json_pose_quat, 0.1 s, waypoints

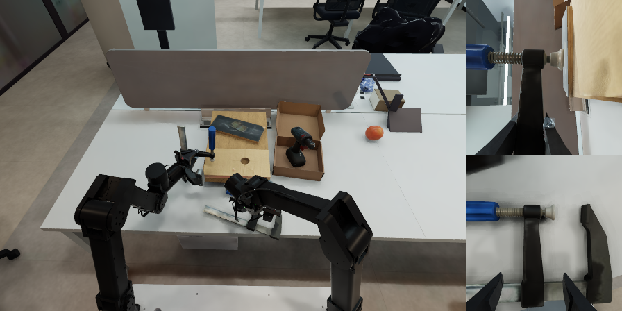R 313 -80 58, 32 -15 -94, -35 -94 3, 56. L 494 147 160, 81 -58 2, 5 4 -100, 25. Camera -100 -12 826, 66 2 -75, 2 -100 -1
{"right": {"position": [0.313, -0.080, 0.058], "rotation": [0.044, 0.969, -0.173, 0.173], "gripper": 0.056}, "left": {"position": [0.494, 0.147, 0.160], "rotation": [0.347, -0.300, 0.632, -0.625], "gripper": 0.025}}

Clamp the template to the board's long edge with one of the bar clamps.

{"right": {"rotation": [0.042, 0.969, -0.167, 0.177]}, "left": {"position": [0.495, 0.157, 0.134], "rotation": [0.273, -0.370, 0.625, -0.631], "gripper": 0.000}}
